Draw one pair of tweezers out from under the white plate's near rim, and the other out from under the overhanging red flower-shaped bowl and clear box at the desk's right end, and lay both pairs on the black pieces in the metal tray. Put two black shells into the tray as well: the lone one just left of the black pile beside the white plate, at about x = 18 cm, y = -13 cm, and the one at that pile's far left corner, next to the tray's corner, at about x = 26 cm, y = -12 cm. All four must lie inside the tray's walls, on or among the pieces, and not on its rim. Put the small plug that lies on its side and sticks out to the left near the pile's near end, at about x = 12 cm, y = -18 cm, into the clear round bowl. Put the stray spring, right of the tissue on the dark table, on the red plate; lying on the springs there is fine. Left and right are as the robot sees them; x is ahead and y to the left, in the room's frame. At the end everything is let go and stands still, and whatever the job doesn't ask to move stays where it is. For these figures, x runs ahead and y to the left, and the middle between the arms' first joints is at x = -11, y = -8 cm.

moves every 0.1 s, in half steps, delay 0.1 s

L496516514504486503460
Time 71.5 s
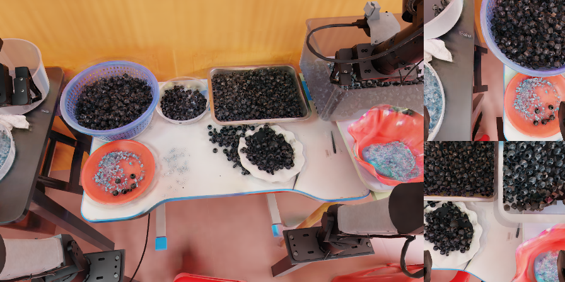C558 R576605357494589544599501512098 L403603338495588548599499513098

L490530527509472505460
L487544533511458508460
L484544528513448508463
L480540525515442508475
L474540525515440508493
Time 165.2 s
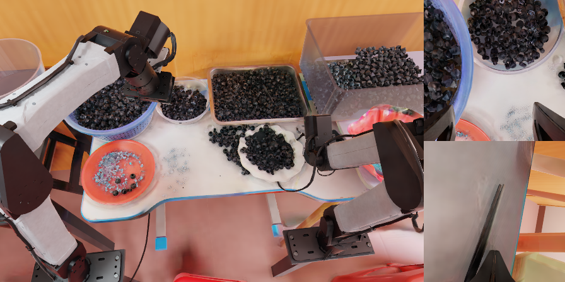C558 R595676358561560551557421524000 L466635368506592539599501484059

R456518522494482531500
R452520513493482535500
R446518509492484539500
R445520500492490541500
R446518496494494544500
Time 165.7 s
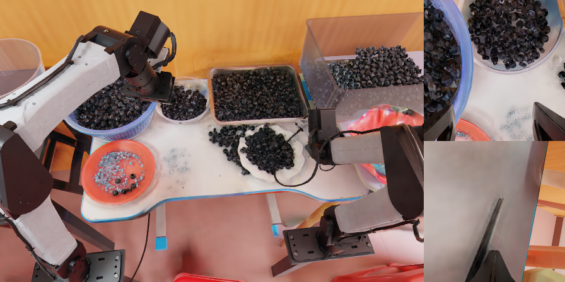C558 R591676361550568553565430529000 L466635368506592539599501484059

R449518491496500544500
R450518485494504544500
R450518481494506542500
R449518479494506542500
R449518477496506540500
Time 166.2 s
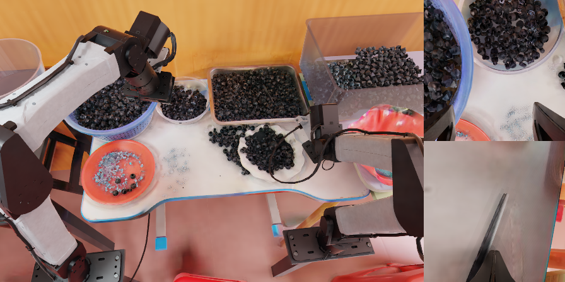C558 R586676358537578551578444528000 L466635368506592539599501484059

R449518475496504540500
R449518473497500538500
R450520471497500536500
R463494479500498526500
R476468486503498519500
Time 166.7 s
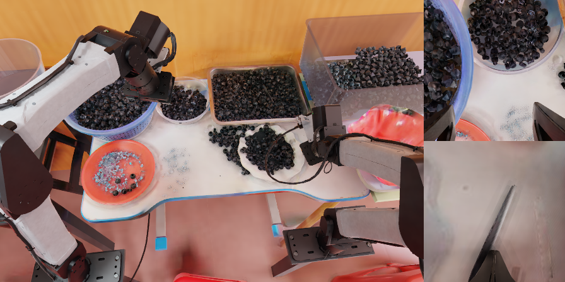C558 R580676355524583550588460525000 L466635368506592539599501484059

R480462495513500520500
R485462508521504525500
R487478508522508529523
R488496500518508533523
R486508496515508534513
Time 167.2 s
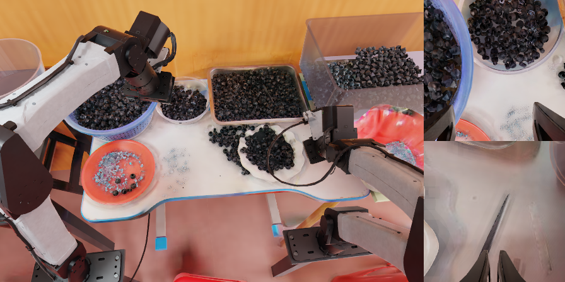C558 R578669354513580559593470520016 L466635368506592539599501484059

R484508498517506537500
R482508497517506537500
R482508497517506537500
R482510497515506534500
R482510497515506534500
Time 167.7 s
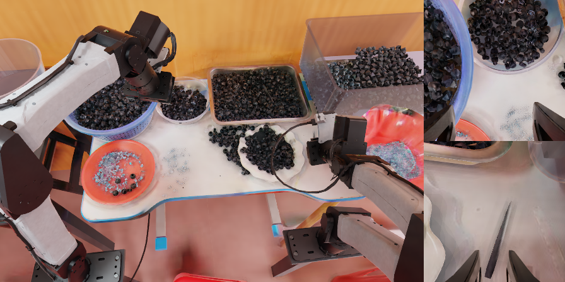C558 R577669355502572570598486512022 L466635368506592539599501484059

R485510494509502525500
R487508494501500518500
R490506497500500512500
R492504497499500508500
R494506497
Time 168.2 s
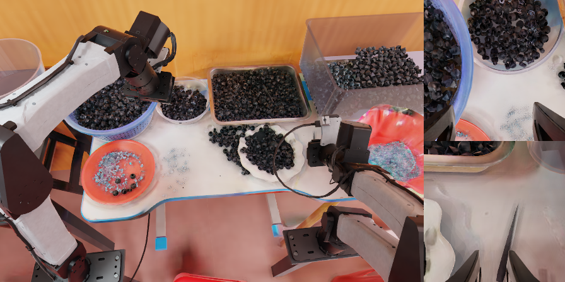C558 R575670355495568573599497510022 L466635368506592539599501484059

R496506497
R496506497
R497506495
R496506497
R496506497
R496506497
R496506497
R496506497
R498506498
R499506496
R499506496
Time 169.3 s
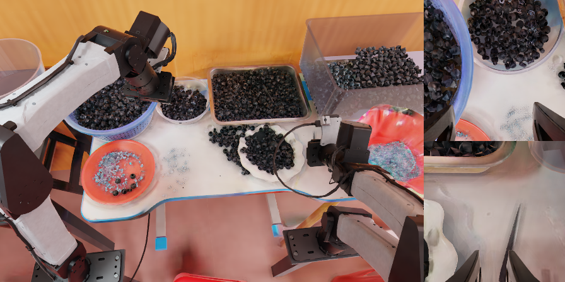C558 R575670355494568573600499509022 L466635368506592539599501484059

R500504498
R500504498
R500504498
R500504498
R500504498
R500504498
R500504498
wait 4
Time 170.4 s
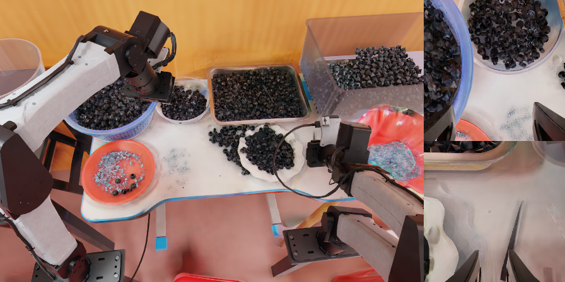C558 R574670354494568573600499509022 L466635368506592539599501484059

hold
R504506499498502500500
R506510499
R510514497494504501500
R508514497494504501500
R508512499494504501500
R510510501
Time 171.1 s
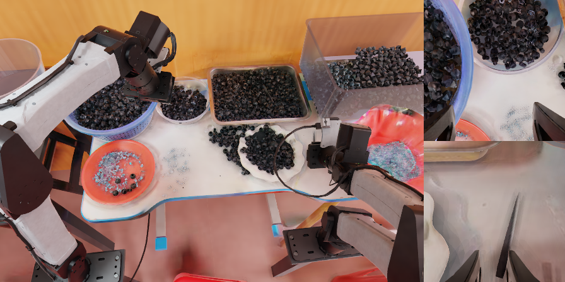C558 R576673354495571571600500507022 L466635368506592539599501484059

R512510502496504499500
R508508501
R506510501496502499500
R506510501
R504514501494502499500
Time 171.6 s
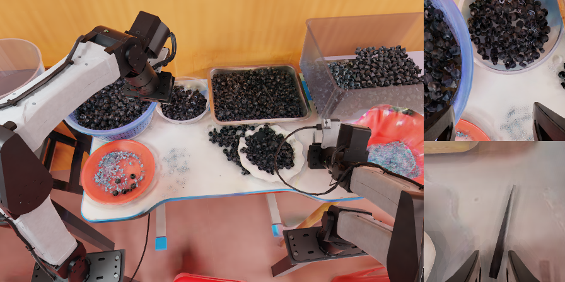C558 R577675354496572569600501505022 L466635368506592539599501484059

R502514500494500499500
R501518496492500501500
R501520492490500501500
R500500500500500500500
R500500500
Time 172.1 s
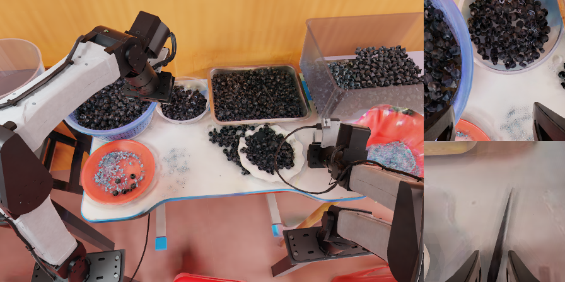C558 R577676355496572569600501505022 L466635368506592539599501484059

hold
R499508496
R499506496496500499495
R501506496496500499495
R501506496496500499490
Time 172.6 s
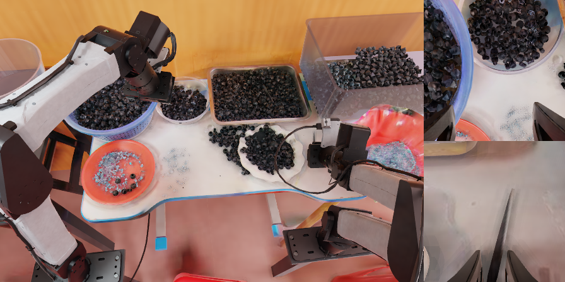C558 R577676355496572570600501505019 L466635368506592539599501484059

R499506496496500499491
R501506496496500499493
R501506494496500499495
R501506494496500499495
R501508494496500499495
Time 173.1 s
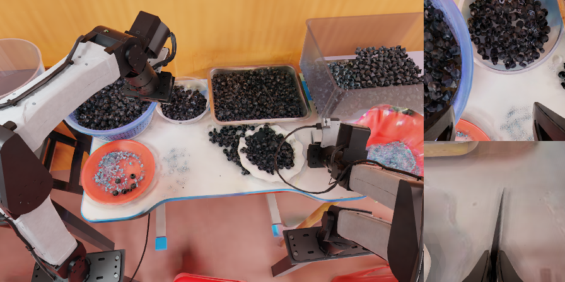C558 R577676355495572570600501505007 L466635368506592539599501484059

R501508494496500499495
R501508494496500499495
R501508494496500499505
R501508494
R501508494
R501506494
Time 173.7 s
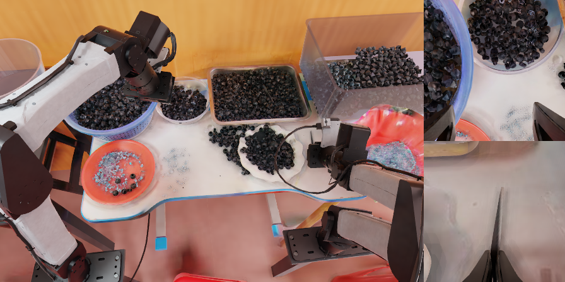C558 R577676355495572570600501505007 L466635368506592539599501484059

R501506496
R501506496
R501506496
R501504496
R503504496
R503504496
R501504496
R501504496
R501506496
R501506496
R501506496
R503504496
R501504496
R503504496
R501504496
R501504496
R501506496
R501506496
R501506496
R503504496
R503504496
R495494493
R489486490
R483476490
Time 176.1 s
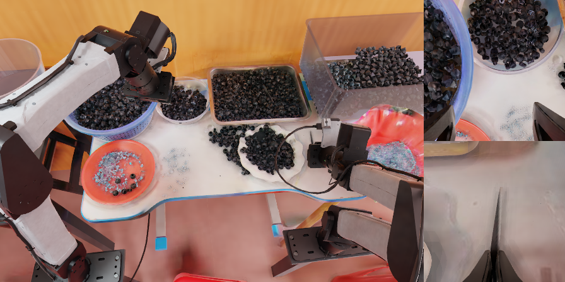C558 R577676354495572569600502505007 L466635368506592539599501484059

R480464495
R478452501
R477438509508504497500
R469416520512504498500
R463396531516506498500
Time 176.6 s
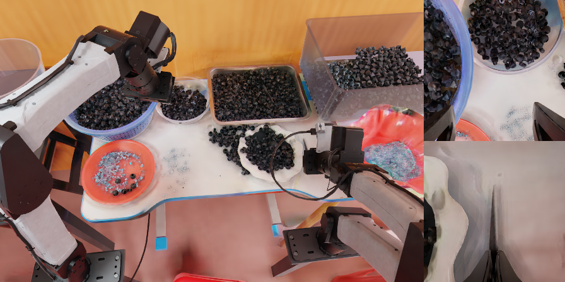C558 R571675348493578562600503508006 L466635368506592539599501484059

R453384546520506499500
R448382551518508499500
R449398563516506500500
R453412576514506500500
R462434571512504500500
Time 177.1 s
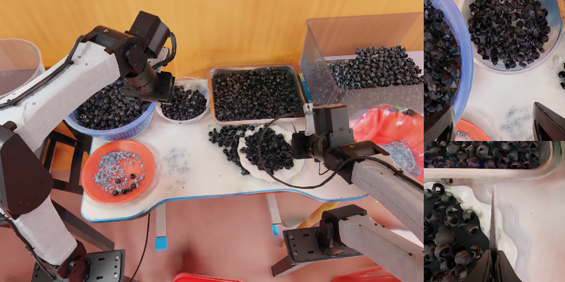C558 R561660353493577564599501510006 L466635368506592539599501484059

R460444579512500502500
R459444589514498502500
R454450596512494502500
R452454596512492502500
R450456598512490502500
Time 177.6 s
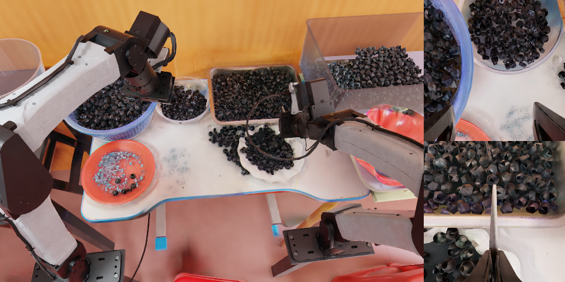C558 R554658367494579561599500511006 L466635368506592539599501484059

R446458597512488502500
R444466597510486501500
R444474595510484501500
R447478585510484501500
R456492567512486502500
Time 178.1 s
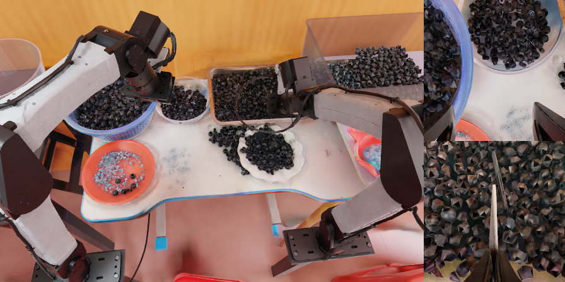C558 R548660384492580560599500514006 L466635368506592539599501484059

R464498552514488502500
R470502540510490501500
R475502533508492501500
R478494529510494501500
R480488527510494501500
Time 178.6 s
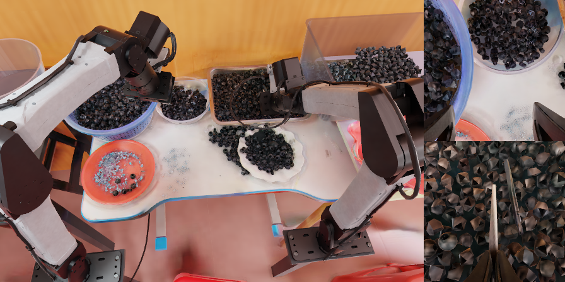C558 R545666390489579560599500517006 L466635368506592539599501484059

R481494522508494501500
R483498518506494499500
R484504514504494499500
R486510512502494498500
R486516510
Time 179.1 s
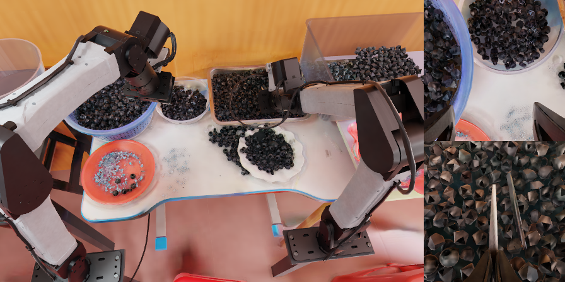C558 R544666393488576563598501517006 L466635368506592539599501484059

R489516505
R492514501499496496500
R492514497497496495500
R492514497497496495500
R492514497496496497500
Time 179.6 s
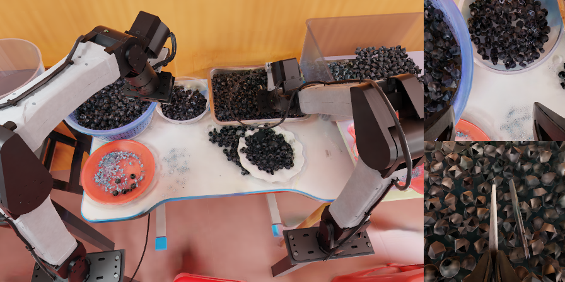C558 R543667394487575565598501518006 L466635368506592539599501484059

R492514497496494497500
R490514497496494497500
R493512495497496495500
R493512495497496495500
R493512495497496495500
R493512495497496495500
R493512495496496497500
R493512495496496497500
R493512495496496497500
R493512495497496495500
R493512495497496495500
R493512495497496495500
R493512495496496497500
R493512495496496497500
R493512495496496497514
R493512495496496497514
R492506499498496498509
R496502499
hold
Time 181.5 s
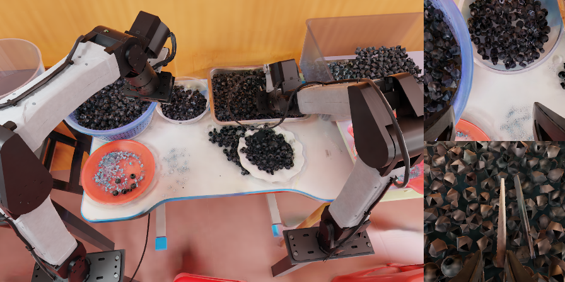C558 R542668394487576564598501519019 L466635368506592539599501484059

hold
R499480494
R500458488
R501416480
R500378474506500501500
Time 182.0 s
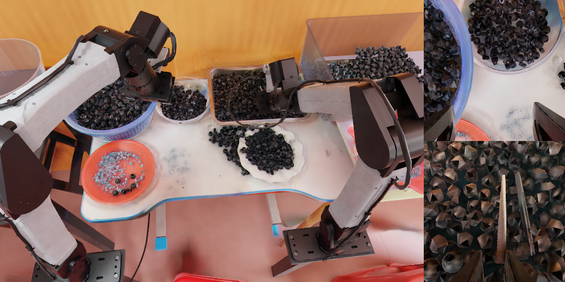C558 R543667392488579560598500520019 L466635368506592539599501484059

R497352475514500504500
R492328487523500507500
R489352507529502508540
R490372511527502508540
R495396503519504507520
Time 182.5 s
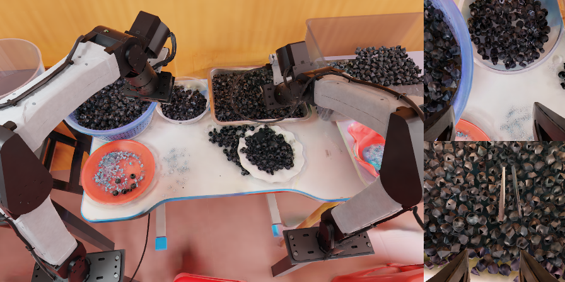C558 R544651382488582556598499522049 L466635368506592539599501484059

R495412505519504507500
R492414517523504507500
R493426519521504507500
R493432519519504507500
R495434518519504507500
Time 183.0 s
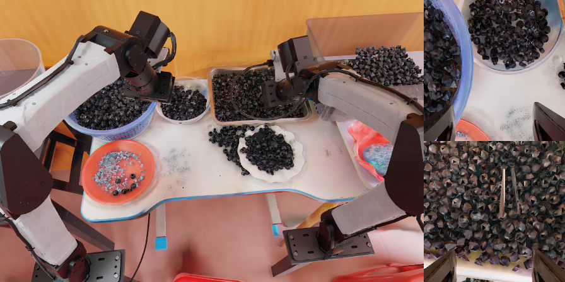C558 R544648381488582556598499522060 L466635368506592539599501484059

R495436520519504507500
R495436518519504507500
R495436518519504507500
R495436518519504507500
R495436518519504507500
R495436518519504507500
R496444516517504506500
R496462512512502504500
R497484506506502501500
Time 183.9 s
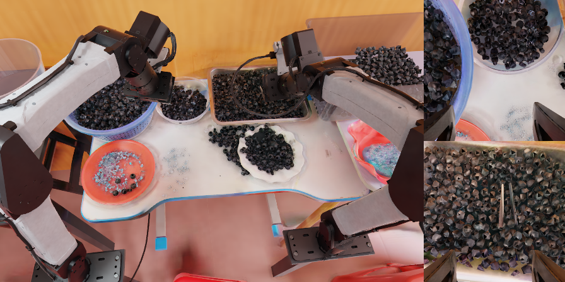C558 R544641382487578561598500521060 L466635368506592539599501484059

R497494504
R497496504
R497496504
R497496504
R497496504
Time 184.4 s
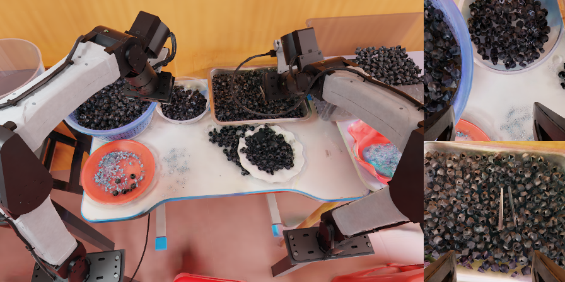C558 R543640383488577562598500520060 L466635368506592539599501484059

R497496504
R497496504
R499496504
hold
hold
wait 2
